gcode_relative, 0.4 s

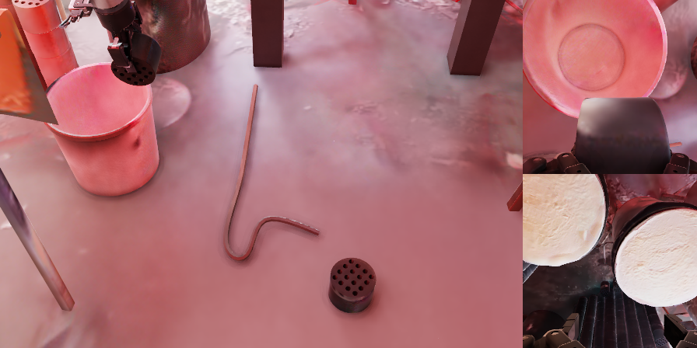R 373 -379 1159, 46 -1 -89, 3 100 0, 88. L -467 560 372, 16 -10 -98, 99 -5 16, 74. Camera -1491 173 1205, 64 7 -76, 9 -100 -2

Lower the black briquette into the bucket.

T1 G91 G1 X0.0 Y0.0 Z0.0 A0.0 B0.0 C0.0 S87.6
T2 G91 G1 X-1.2 Y-0.4 Z-0.8 A0.1 B-0.2 C0.4 S32.9
